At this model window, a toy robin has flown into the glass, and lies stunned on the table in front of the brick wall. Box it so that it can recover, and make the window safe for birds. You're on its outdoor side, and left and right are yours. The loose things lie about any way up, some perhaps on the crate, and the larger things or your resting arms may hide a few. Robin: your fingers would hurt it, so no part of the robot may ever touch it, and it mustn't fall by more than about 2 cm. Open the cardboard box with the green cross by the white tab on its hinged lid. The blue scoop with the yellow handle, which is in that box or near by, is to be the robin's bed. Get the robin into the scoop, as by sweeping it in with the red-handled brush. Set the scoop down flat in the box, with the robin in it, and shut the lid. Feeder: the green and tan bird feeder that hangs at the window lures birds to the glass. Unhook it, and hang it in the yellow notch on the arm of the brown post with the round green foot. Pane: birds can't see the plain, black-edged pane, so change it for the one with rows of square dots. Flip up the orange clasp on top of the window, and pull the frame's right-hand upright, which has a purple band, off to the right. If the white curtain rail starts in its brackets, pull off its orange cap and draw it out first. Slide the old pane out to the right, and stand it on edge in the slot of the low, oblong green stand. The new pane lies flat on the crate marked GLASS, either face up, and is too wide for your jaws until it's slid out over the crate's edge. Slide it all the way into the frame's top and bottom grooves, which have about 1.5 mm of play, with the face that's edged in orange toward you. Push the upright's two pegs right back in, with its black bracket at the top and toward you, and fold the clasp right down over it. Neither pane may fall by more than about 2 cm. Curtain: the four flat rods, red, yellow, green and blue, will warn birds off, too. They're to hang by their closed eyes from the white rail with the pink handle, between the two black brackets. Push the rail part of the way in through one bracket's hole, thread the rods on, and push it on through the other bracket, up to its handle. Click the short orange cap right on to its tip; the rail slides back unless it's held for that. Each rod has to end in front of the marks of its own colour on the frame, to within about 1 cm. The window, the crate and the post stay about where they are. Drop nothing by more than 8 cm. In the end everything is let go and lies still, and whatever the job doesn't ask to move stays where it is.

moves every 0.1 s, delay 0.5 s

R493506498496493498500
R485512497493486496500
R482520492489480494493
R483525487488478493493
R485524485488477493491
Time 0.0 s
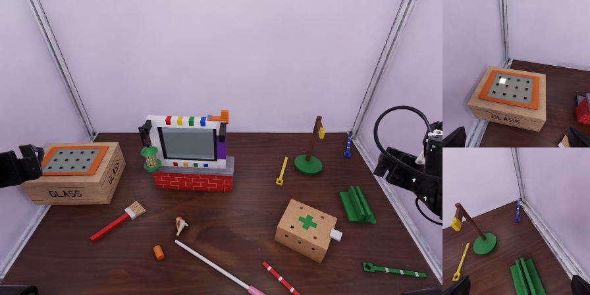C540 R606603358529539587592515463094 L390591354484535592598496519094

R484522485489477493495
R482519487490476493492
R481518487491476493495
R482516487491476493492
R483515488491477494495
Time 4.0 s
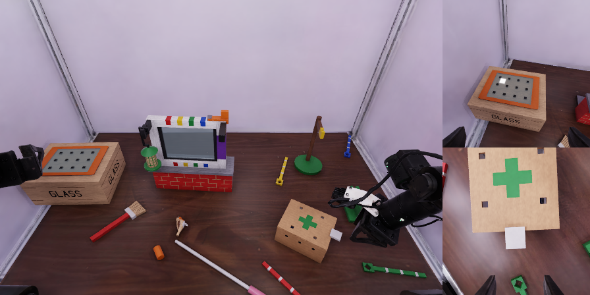C540 R581641336467592521555501584045 L390591354484535592598496519094

hold
hold
hold
R495509510503502502500
R491517516506504503500
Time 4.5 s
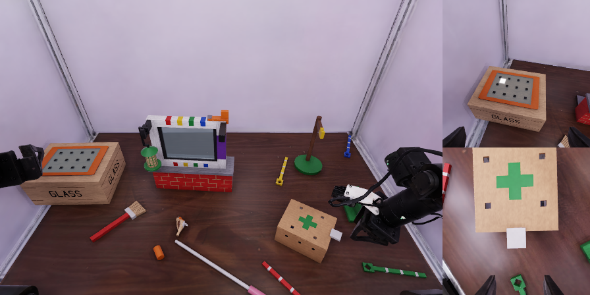C540 R580639337467592521553500585045 L390591354484535592598496519094

R489521520507505504500
R489527512503504503500
R491524508501503502500
R492523504
R495521501499502501500
R496518502
R496516504500502500500
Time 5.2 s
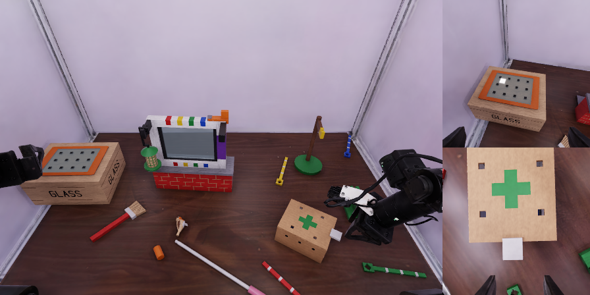C540 R578643340465591525554497584045 L390591354484535592598496519094

R496514504
R497515500499501500500
R499516498498501499500
R499517495497500499500
R500516495
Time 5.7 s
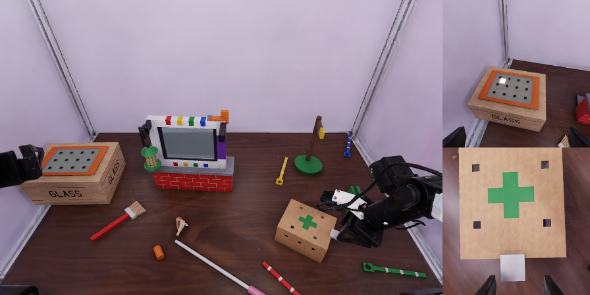C540 R575647341464590524553498585045 L390591354484535592598496519094

R501513496
R501511497
R501510497
R501510497
R502511497
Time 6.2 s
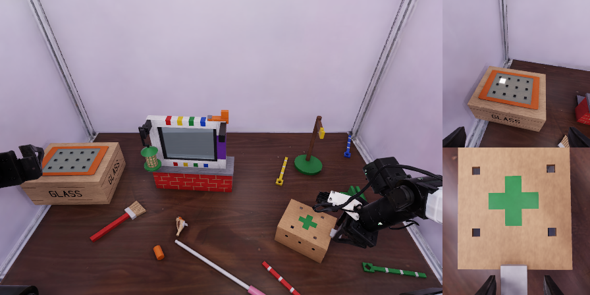C540 R574649341464590523552499586045 L390591354484535592598496519094

R502509498
R501505500
R501502502500501499495
R501500501500501500495
R500501500500501500495
R500500499500500500495
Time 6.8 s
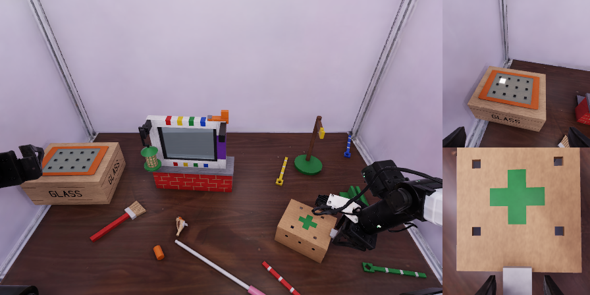C540 R574652340464591521552500586045 L390591354484535592598496519094

R500500499500500500495
R500499499500500500495
R500499499500500500495
R500499500500500500495
R500499499500500500495
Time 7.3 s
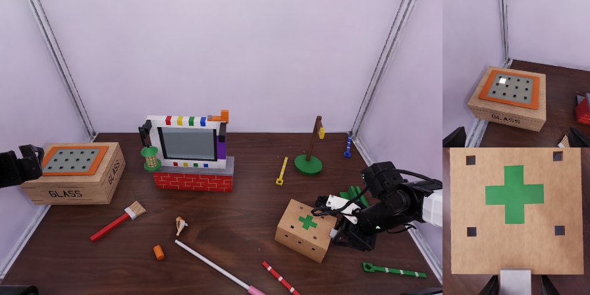C540 R574652340465591522553500585038 L390591354484535592598496519094

R500499499500500500495
R500499499500500500495
R500500499500500500495
R500500500500500500495
R500500500500500500495
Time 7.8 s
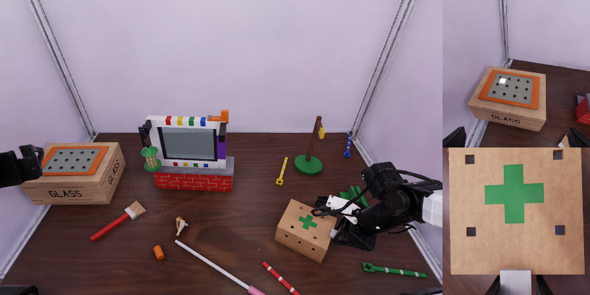C540 R574652340465591522553500585030 L390591354484535592598496519094

R501500500500500500495
R500500500500500500495
R500500500500500500495
R500500500500500500509
hold
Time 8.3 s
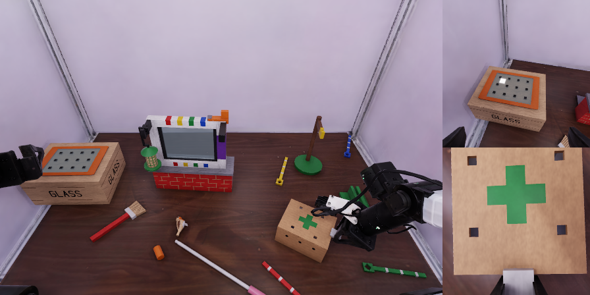C540 R574652340464591522553500585024 L390591354484535592598496519094

hold
hold
R501485495498501499500
R501469491496502499500
R498459494495503499500
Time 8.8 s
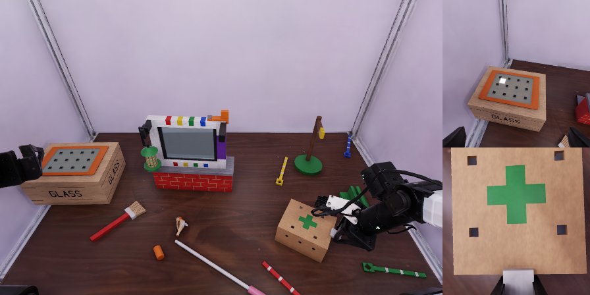C540 R574652340464591522553500585024 L390591354484535592598496519094

R493453501496503500500
R489456505497502500500
R487458507497502500500
R483459511
R480459514499502501500
R476461517
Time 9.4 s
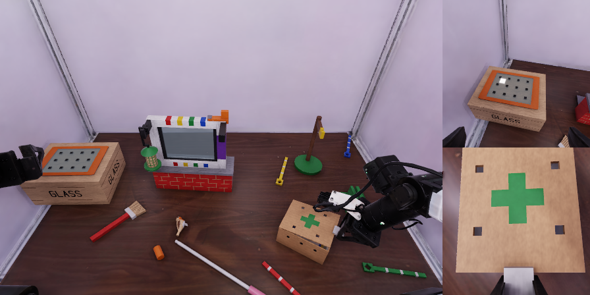C540 R574645339466592521554500584024 L390591354484535592598496519094

R474463518502502502500
R471465521502502502500
R469467523503502502500
R466470525503502502500
R464472526503502503500
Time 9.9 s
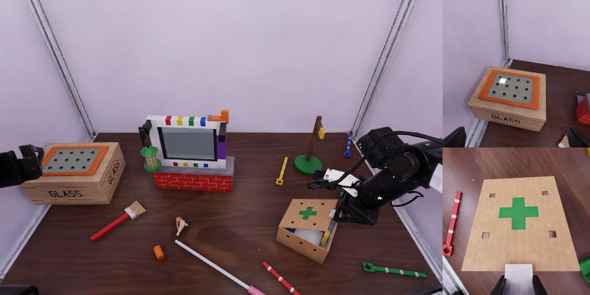C540 R568630343468593519554501584025 L390591354484535592598496519094

R463476527503501503500
R461479528503501503500
R460482530504501503500
R459485532505501504500
R468489527505501504500
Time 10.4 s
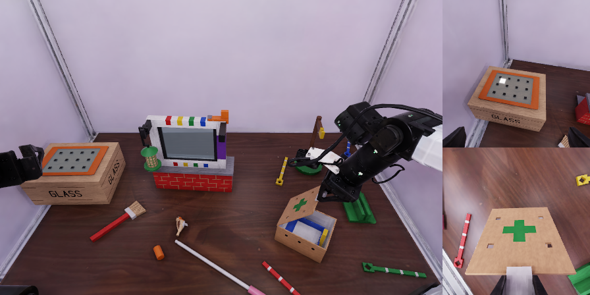C540 R557620350468593520554500584024 L390591354484535592598496519094

R468496526504501503500
R466501525503500502500
R467507524502499501500
R470511520501499500500
R483510513500500500520
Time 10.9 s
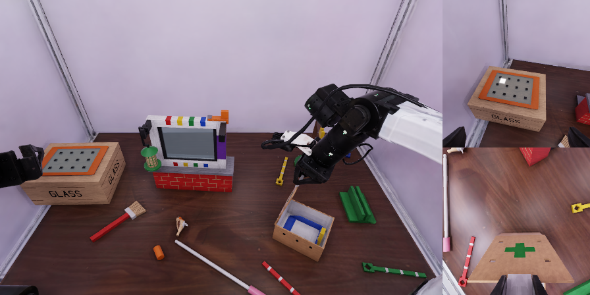C540 R544616359467592521553500584024 L390591354484535592598496519094

R491508508500500499520
R495504506500500500513
R496498505
R496497505
R496497505
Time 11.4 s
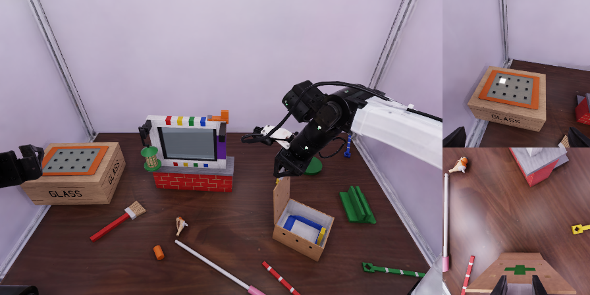C540 R534618365466591522552500585030 L390591354484535592598496519094

R503489498500500499500
R510481491498499498500
R510474493500500499500
R509473497501500500500
R507481498
R506487498
R506493497
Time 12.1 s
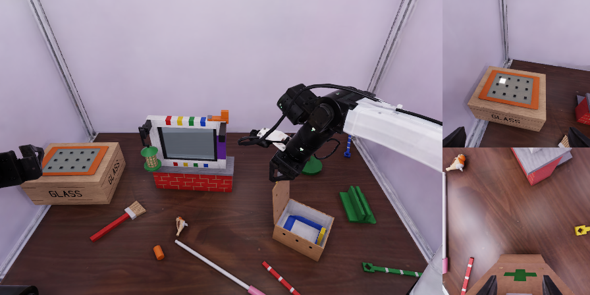C540 R534618365466592521553500585043 L390591354484535592598496519094

R505495497
R505495498
R504494498
R504494499
R503495500
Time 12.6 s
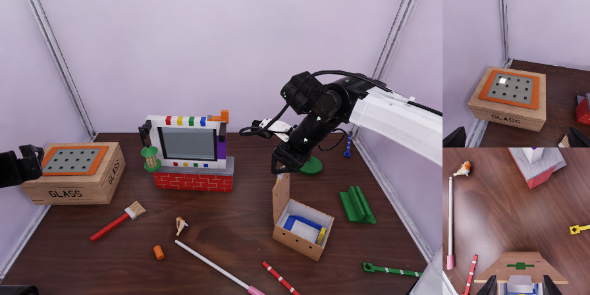C540 R534612364466591521553500585043 L390591354484535592598496519094

R503497500
R502498500
R501498500
hold
hold
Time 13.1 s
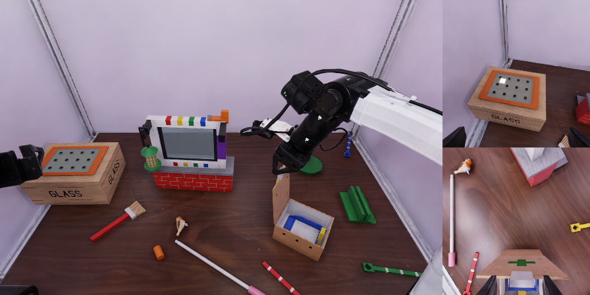C540 R535612364466592521552500585043 L390591354484535592598496519094

hold
hold
hold
hold
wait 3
R513505493499500498500 L507505500500507501500
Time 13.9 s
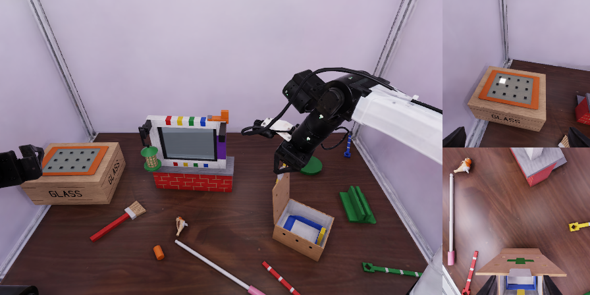C540 R536611364466592521552500585043 L390591354484535592598496519094

R525510487498501495500 L514510500500513502500
R531513483497501493500 L518512501499516502500
R536521479495500491500 L518515500499518503491
R537527477494499489500 L518517499499519503491
R534531479493498489500 L515517498500517503494
R534535482493499489500 L515521496499517503492
R533538486495499489500 L515524496498518503492
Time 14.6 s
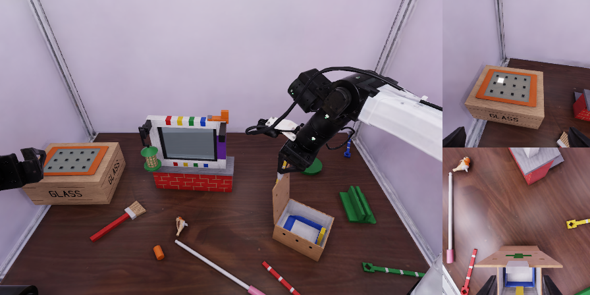C540 R540610362468592522553498585043 L392594353490537592599497512094

R529537489495500490500 L512523496498515503495
R527539490495500490495 L511523495498515503493
R524539492495500490495 L513524494498516503493
R525541491495501490500 L511525494498515502495
R522543487493500489500 L511532494496516502492
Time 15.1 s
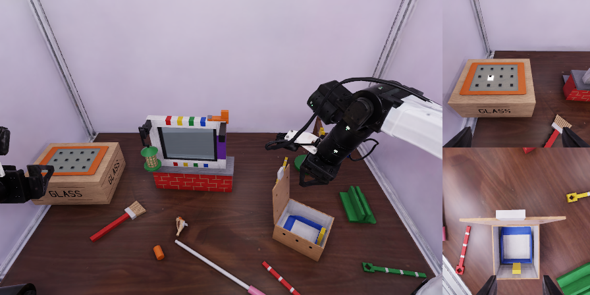C540 R553617355477596518553497585043 L395602352504541591600500496078

R519543484492499489500 L512537493494518502493
R513537483491498490500 L512540492494519502489
R510531484491497491500 L512541492494520502493
R505522489493498494500 L513540492495521503488
R504519491494498495500 L514539491496522503492
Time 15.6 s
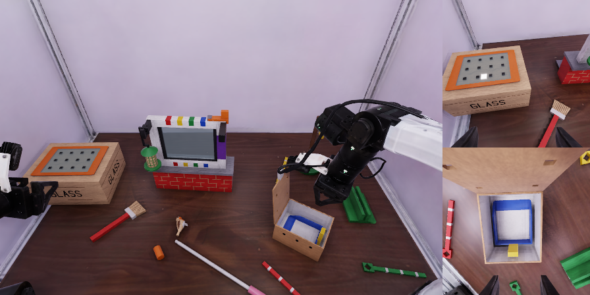C540 R563629350488599511554497584039 L396612350513544589599503484069

R503518492494499495500 L514538491497522503488
R503518492495499496500 L514537491497521503493
R503518492494499496500 L513536493498521504488
R503517492494499496500 L511534495500521505492
R502514494495499497500 L510535495499520504495
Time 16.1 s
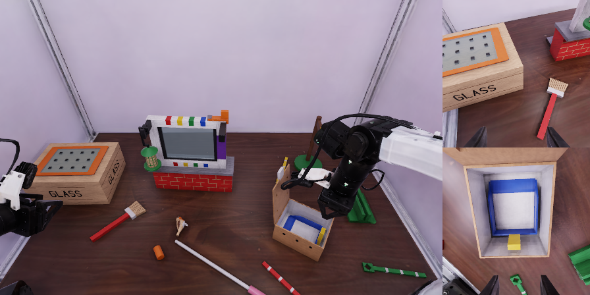C540 R566635347493600507554498584039 L396625348524551582595505469053

R500508497498499498500 L509532496500518503500
R499503498 L508522497501515502500
L508517497502512501500
L508513497502510499500
L509513496501509498500
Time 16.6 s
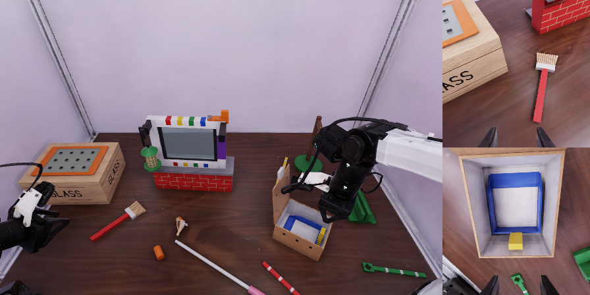C540 R567639346496600502553500585039 L398642346538560570585506448037

L509511496500507497500
L509509496500506496500
L509508496499506496500
L509507496499505496500
L509507496499505495500
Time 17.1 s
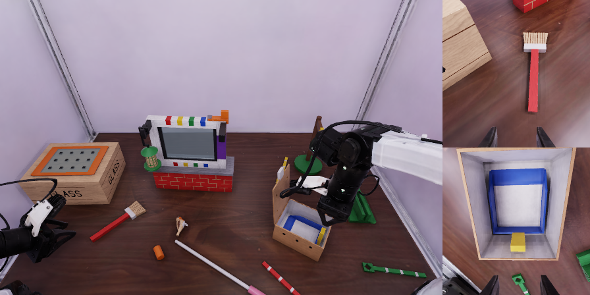C540 R566640345497600502552500585039 L399651345545564562577507437037

L509505496498504495500
L510505495497504495500
L510503496498503495500
L508501497499503496500
L508500497500503496500
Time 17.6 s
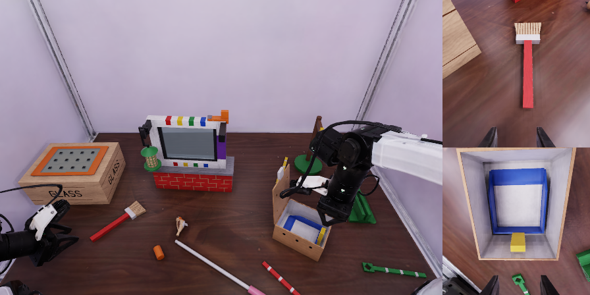C540 R566640345497600502552500585039 L400655344548566558574504433037

L508499497500502496500
L508499497500502496500
L508498497500502496500
L508498497500502496500
L507499497500502496500
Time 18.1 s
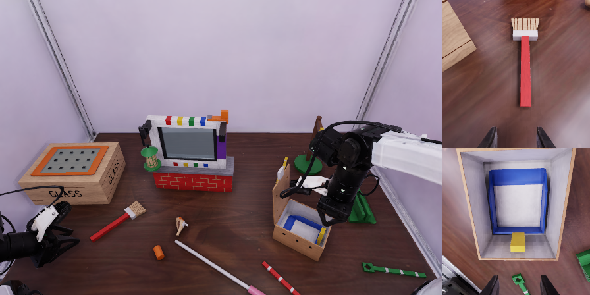C540 R566640345497600502552500585039 L400657343550566556574501432037

L506499497499501497500
L504500497
L503501497
L501501498
hold
hold
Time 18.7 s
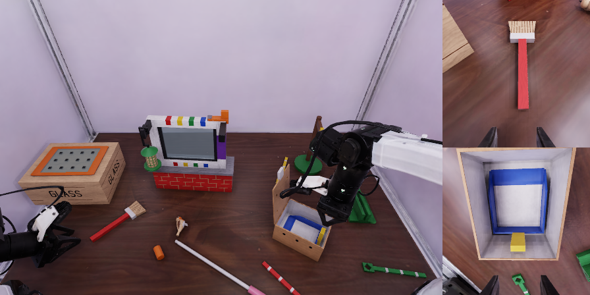C540 R566640345497600502552500585039 L401656343552565556572501431037

hold
hold
R495511504501500501500 L497503516503496502500
R490522508503500502500 L495506531506492504500
R487525510503500502500 L493507537507490505500
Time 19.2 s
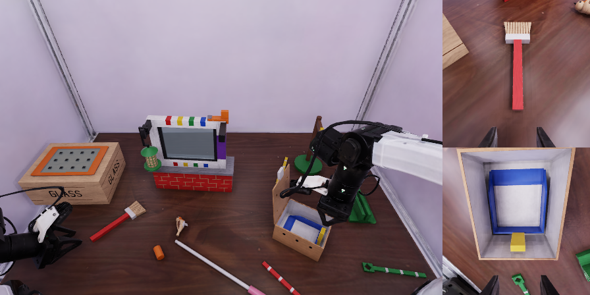C540 R566639345497600502552500585039 L402656342553565554572499431037

R490528506502500501500 L499512531505492505500
R493530503499501500500 L505515523502495504500
R497528501499501499500 L507515519502497503500
R498523504 L502511521504496503500
R499518504 L499509518504496503500
R502516502500500500500 L501509513502498503500
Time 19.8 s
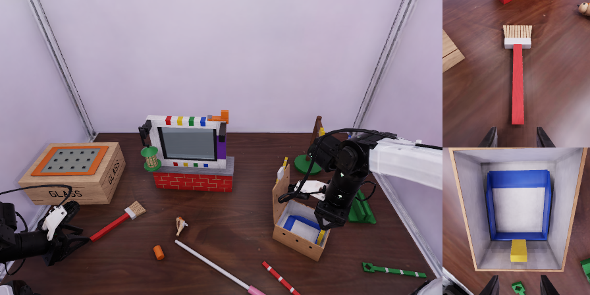C540 R565645346496600504552499586039 L405660347553563556573500432037

R502513500 L500506510502499503500
R501508501 L496503509502498504500
R499504503 L494503506501497504500
R499504503 L493503505501497504500
R500504502 L493503505501497504500
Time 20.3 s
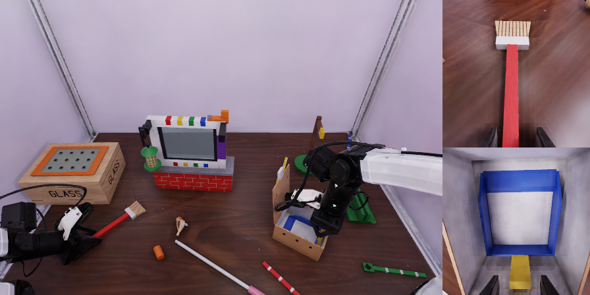C540 R565653345497600502552500585039 L412666349556564553571496430037

R500504502 L494503505501497504500
R500504501 L494503504500497503500
R500503501 L495503503500497503500
R500501501500500500461 L496502501499498502492
R500500501500500500461 L497502500499498501492
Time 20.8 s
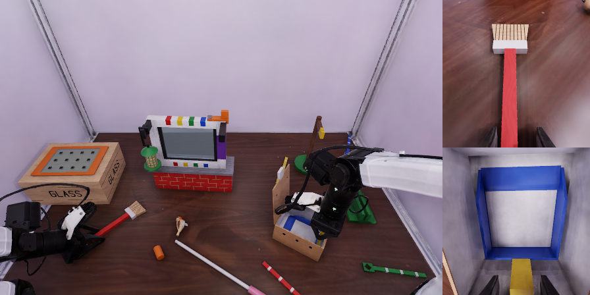C540 R565654345497600503552499585039 L412666350556563553570497429037

R500499500500500500480 L498502498499499501495
R500500500500500500481 L499502498
R500500500500500500481 L500502498
R500500500500500500481 L500502498
R503486495498500499490 L500502498499500500492
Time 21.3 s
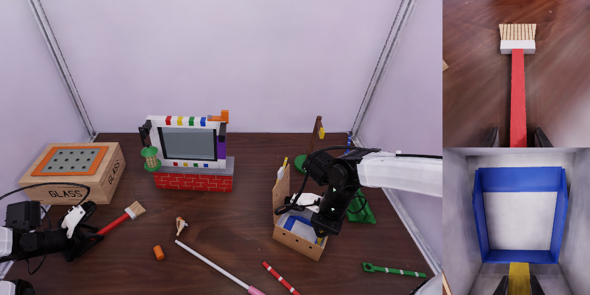C540 R565655345497600502552500586020 L411666352554563556572500431029

R506472490496500498490 L500502498499500500492
R508464487495500497490 L500502498499500500494
R506452490497500498490 L500502498499500500491
R506446491 L500502498499500500492
R505457492 L500502498499500500495
R504460495500500500490 L501502497498500500486
R502463497500501500490 L501502497498500500486
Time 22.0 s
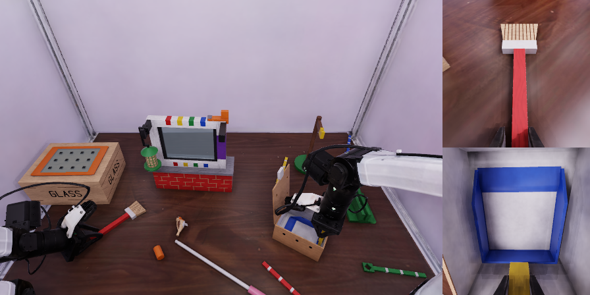C540 R566652344499600499552501586020 L411666352553563556572500431022

R499465503502501501490 L501502497498500500487
R497470507504501502490 L501502497498500500487
R499481503 L501502497498500500488
R501488500 L501502497
R501490500 L502493492494500498490
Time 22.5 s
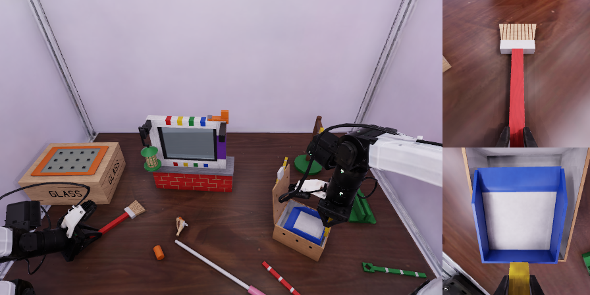C540 R566639343499600499552501586020 L411666352553564556572501431013

R501490500 L504486488491501497490
R500490501 L504484488491501497490
R500490501 L503482494495501497490
R500491501 L503481501500502497490
R501494500 L502479505503502498490
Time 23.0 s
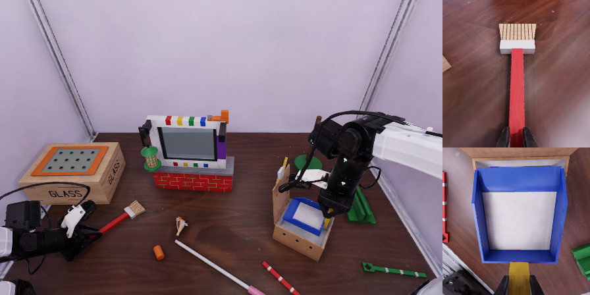C540 R565634345497600501552500586020 L411666352553564556573500431013

R501497499 L501478509505502498490
R501498499 L501476512507502499490
L501477514509502499490
L500475517511503499490
L500474519512503499490
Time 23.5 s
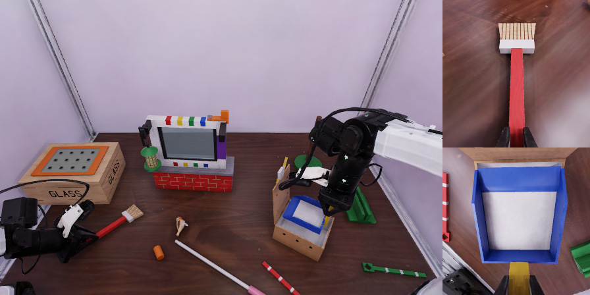C540 R565632345497600502552500586020 L411663347552570550574493433013

L500472521513503499490
L500473521513503499490
L501475519512503499490
L501477518511503498490
L501478517511503498490
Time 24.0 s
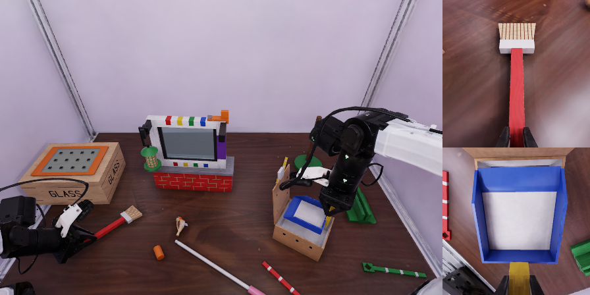C540 R565632345498600502552500586020 L411662346551571549574493433014

L501478518511503498490
L501478518511503498490
L502480516510503498490
L503484512509503498490
L503490507506502498490
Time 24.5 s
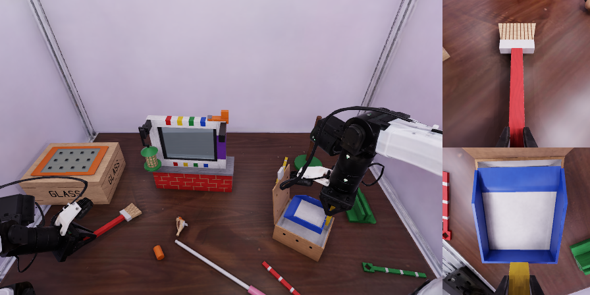C540 R565631345497600502552500585020 L410661347550570550574494433014

L502494504504502499490
L501498502
hold
hold
hold
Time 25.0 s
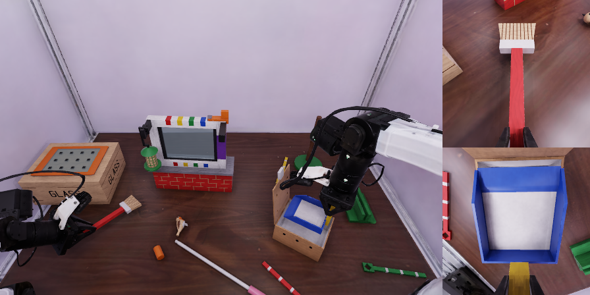C540 R565631345497600502552500585020 L410656351552566555573499432014

L499502499
L499502499
L499502499
hold
hold
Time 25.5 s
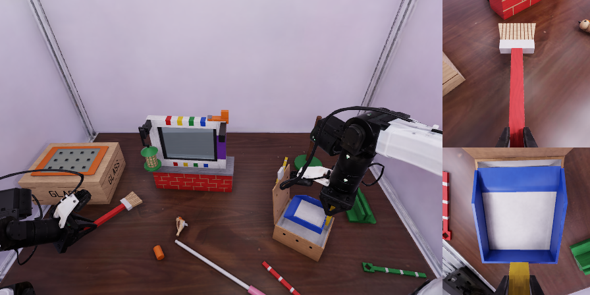C540 R565631345497600502552500585020 L411655351553564555572500431014

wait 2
R500503487499493499490 L505502497499508501490
R500506475498486498490 L511503494499516503490
R494505465501479499490 L516503495498523503490
R489506458504475500490 L519503495497527503490
R479507462505474502490 L521502496497529502490
R472508469506475503490 L520501496496529502490
R463511482505478503490 L517501494496525502490
R456513491504481502490 L514502492496522502490
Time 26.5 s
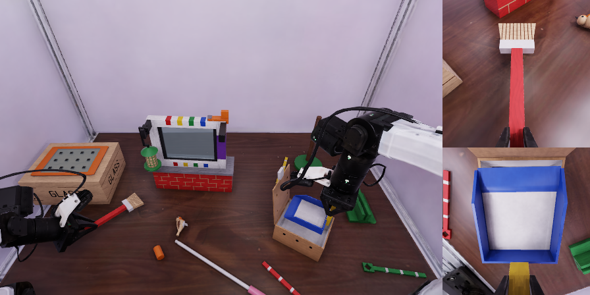C540 R565631342497600504546498589020 L412656352556566550565502424014

R452513497503483502490 L512503490495519503490
R460513501502487501490 L510503488495515502490
R457510503502489502490 L510502490494515502490
R454509503502490502490 L510502490494516502490
R448511501501489502490 L510503492493518503490
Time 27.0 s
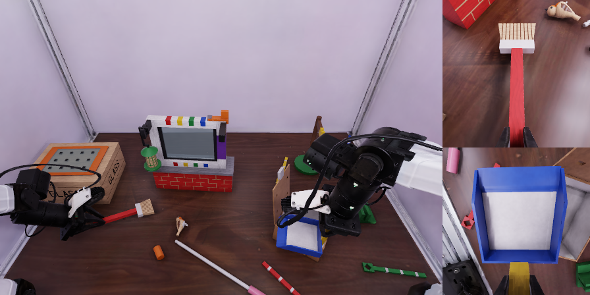C540 R554630329491599508518493598020 L416655355565570529538503408014

R446515505500491500490 L510503492493518503490
R448516509499494500490 L510503492493519504490
R452515512499496500490 L509503491493517504490
R455515517499499500490 L508502492494515504490
R457514520498500500490 L507501492494512504490
